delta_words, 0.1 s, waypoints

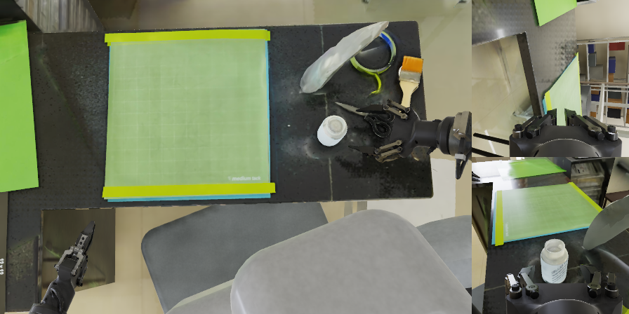R 239 1137 248, -79 58 19, 23 -1 97, 75. L -283 1155 55, 29 34 89, 11 -94 32, 15. Camera 1215, 0 99 17, 100 0 0

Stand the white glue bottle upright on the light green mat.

R left 20 down 15 tipleft 1 open 1 L up 1 away 1 close 1
